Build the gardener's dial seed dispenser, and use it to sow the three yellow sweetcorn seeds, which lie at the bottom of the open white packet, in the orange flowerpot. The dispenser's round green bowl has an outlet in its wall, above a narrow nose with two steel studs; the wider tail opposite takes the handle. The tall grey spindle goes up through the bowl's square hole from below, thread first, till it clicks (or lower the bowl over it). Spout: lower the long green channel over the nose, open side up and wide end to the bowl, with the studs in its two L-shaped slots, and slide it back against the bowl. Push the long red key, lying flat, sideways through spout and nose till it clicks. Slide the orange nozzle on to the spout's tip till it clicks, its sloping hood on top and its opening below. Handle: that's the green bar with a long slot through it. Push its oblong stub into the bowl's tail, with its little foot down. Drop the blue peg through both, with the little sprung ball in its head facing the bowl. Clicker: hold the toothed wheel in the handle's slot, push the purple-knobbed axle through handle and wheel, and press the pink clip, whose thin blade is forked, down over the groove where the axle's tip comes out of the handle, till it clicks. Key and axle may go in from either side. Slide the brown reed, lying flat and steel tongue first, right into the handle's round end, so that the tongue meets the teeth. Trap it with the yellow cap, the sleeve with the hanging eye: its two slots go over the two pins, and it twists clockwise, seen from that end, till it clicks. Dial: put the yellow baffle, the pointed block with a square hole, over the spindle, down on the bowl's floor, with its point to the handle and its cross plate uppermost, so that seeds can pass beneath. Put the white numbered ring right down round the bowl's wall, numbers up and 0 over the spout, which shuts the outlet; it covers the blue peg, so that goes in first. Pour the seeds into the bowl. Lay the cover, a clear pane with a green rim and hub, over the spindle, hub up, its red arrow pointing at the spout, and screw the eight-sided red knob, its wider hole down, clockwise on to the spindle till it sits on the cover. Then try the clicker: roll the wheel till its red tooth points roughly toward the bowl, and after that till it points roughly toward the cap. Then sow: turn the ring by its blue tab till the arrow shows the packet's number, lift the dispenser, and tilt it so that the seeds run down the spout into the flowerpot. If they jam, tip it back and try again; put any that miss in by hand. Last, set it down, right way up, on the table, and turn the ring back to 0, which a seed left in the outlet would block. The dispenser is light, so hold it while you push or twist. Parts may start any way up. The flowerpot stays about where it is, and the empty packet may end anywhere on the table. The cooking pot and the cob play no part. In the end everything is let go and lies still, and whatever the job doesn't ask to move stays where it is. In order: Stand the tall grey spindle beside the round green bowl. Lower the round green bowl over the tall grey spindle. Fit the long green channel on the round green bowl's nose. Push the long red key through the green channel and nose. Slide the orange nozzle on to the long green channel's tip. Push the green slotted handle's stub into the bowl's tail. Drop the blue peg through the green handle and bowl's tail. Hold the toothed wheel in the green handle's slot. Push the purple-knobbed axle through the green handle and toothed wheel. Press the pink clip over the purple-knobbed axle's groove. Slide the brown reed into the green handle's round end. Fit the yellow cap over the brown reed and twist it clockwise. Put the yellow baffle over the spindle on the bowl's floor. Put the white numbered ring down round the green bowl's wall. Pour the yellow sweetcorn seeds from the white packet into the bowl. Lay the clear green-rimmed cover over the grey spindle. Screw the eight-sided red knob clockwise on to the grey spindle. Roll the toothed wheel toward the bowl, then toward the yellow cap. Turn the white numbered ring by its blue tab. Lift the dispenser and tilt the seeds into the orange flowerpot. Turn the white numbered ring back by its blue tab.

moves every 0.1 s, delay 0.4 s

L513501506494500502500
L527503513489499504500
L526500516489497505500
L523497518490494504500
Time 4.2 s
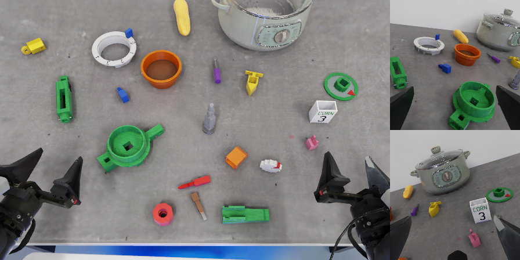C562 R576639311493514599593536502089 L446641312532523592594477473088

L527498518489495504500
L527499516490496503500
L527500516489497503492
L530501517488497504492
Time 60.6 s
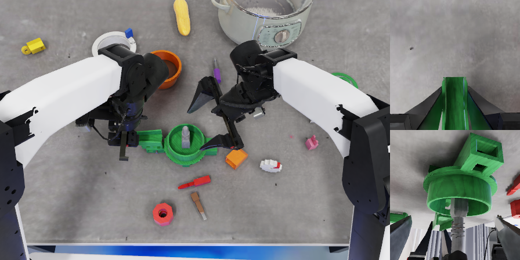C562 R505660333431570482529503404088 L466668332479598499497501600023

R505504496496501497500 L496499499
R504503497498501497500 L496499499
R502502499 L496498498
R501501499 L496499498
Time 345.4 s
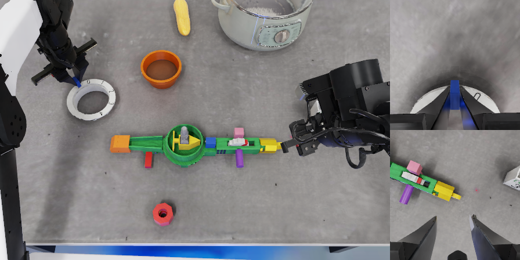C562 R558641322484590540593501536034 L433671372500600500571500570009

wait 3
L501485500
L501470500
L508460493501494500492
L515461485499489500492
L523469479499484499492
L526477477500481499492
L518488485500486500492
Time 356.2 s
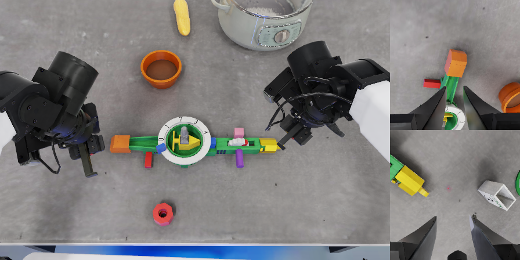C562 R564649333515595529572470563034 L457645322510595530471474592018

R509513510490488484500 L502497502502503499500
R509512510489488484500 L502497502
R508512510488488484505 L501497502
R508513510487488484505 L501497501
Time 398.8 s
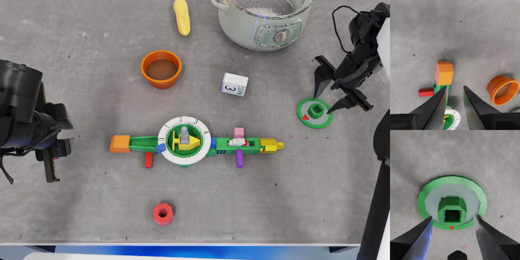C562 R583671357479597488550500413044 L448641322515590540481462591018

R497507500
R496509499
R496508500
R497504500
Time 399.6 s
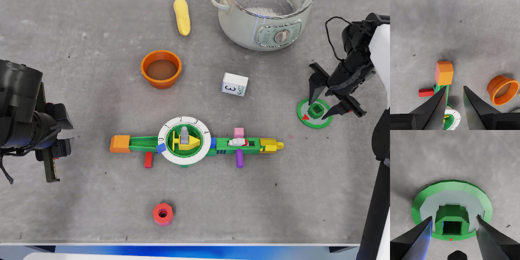C562 R582676356479597487551500414044 L448641322515590540481462591018

hold
R498500500
R498500500
R498500500
R498500500
R498500500
R498500500
hold
R499500500500500501460
R499499500500500501460
R500500500500500500468
R500500500500500500467
R500500500500500500467
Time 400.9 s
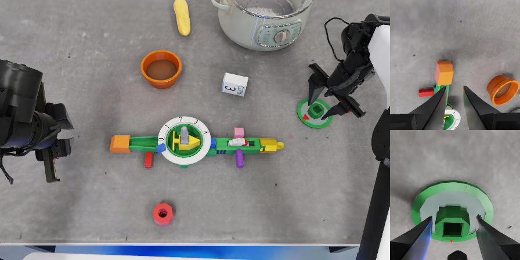C562 R582677356479597487550500414039 L448641322515590540481462591018

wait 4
R498485499
R497469498
R481464492500504500490
R467468486499507500490
R460478484499508500490
R461485486499508500490
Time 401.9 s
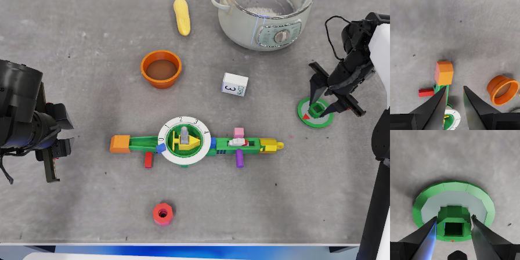C562 R581674356479597488550500414034 L448641322515590540481462591018

R466489489500509500490
R480494494500506500490
R479493494500506500490
R474492492500507500490
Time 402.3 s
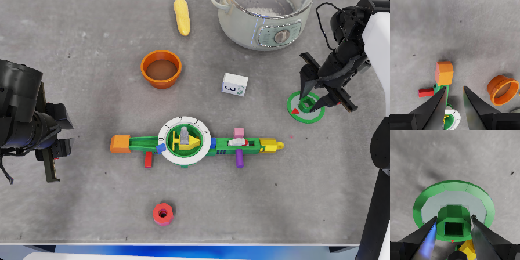C562 R569663352478597489545500411034 L448641322515590540481462591018

R466488489501507500490
R477492494501505500490
R480493494500506500490
R476492492500507499490
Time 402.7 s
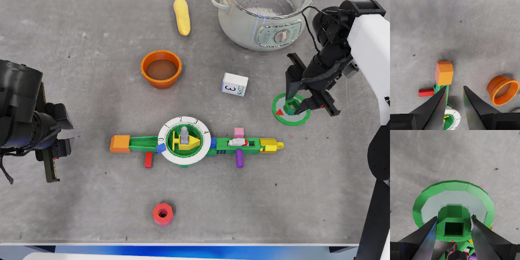C562 R559660349477597490537500407034 L448641322515590540481462591018

R466488489500507499490
R477492493500505500490
R480493494500506500490
R475491493500508500490
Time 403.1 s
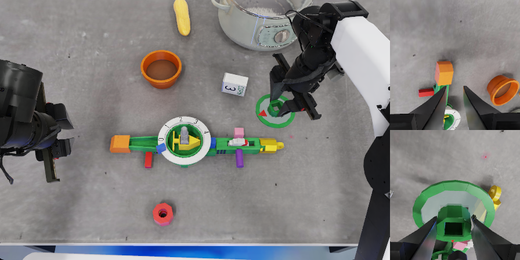C562 R551658346477597492532500405034 L448641322515590540481462591018

R466488489501508500490
R478492493500505500490
R480492495500506500490
R475491493500507499490
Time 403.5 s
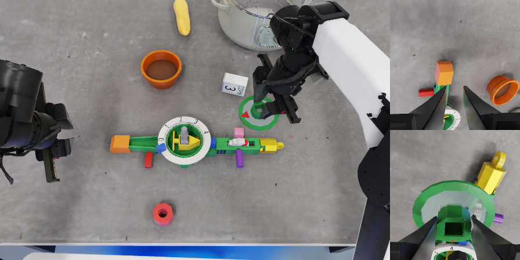C562 R539654342476597493525500403034 L448641322515590540481462591018

R466490488500508499490
R478494492500505500490
R481493494500506499490
R476490494500507499490
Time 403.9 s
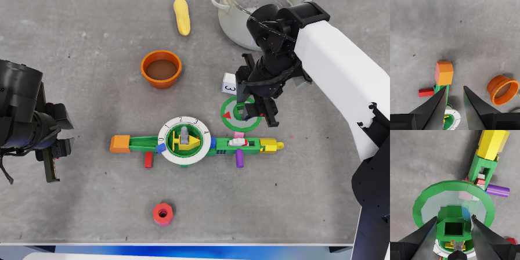C562 R528651339476597496518500402034 L448641322515590540481462591018

R466489489500508500490
R479495491499506500490
R484497494499506499490
R484497496500506499490
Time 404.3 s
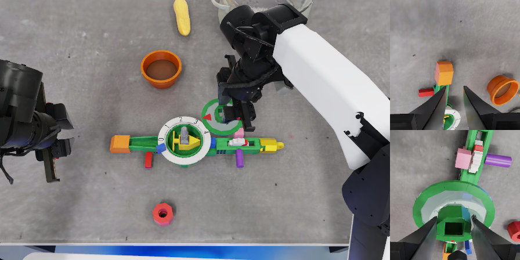C562 R518647336476597498512501401034 L448641322515590540481462591018

R480497493500505499490
R483497494499504500490
R489499497499504499490
R495504499499503499490
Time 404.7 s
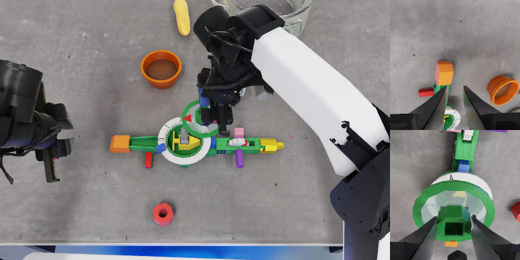C562 R508645333475597499505501400034 L448641322515590540481462591018

R496507499
R497509500
R496509500
R496508500
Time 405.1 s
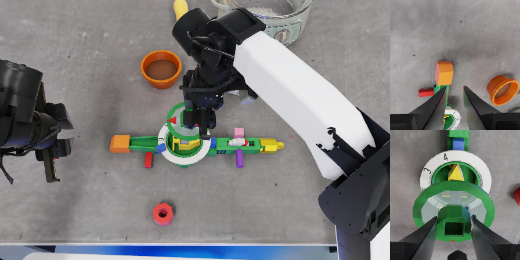C562 R501644331475597500501500400034 L448641322515590540481462591018

R497508500501501499490
R498507500
R499503501
R500500502
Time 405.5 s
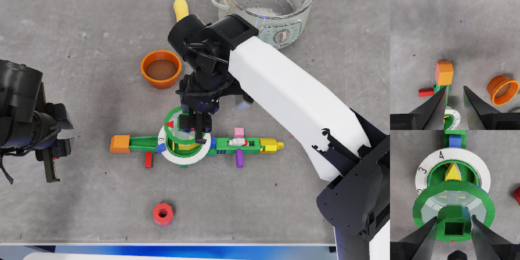C562 R500646330475597499500499400034 L448641322515590540481462591018

R501500502
hold
hold
hold
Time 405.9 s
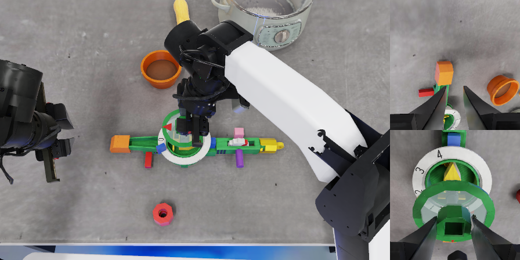C562 R499648330476597500500500400034 L448641322515590540481462591018

R501501501
R501502501
R501505501
R501506501
R500509501
R500511501
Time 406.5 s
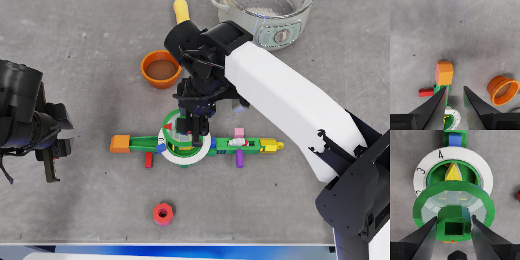C562 R499649330476597500499500400034 L448641322515590540481462591018

R500516501
R500518501
R500513502
R500514501
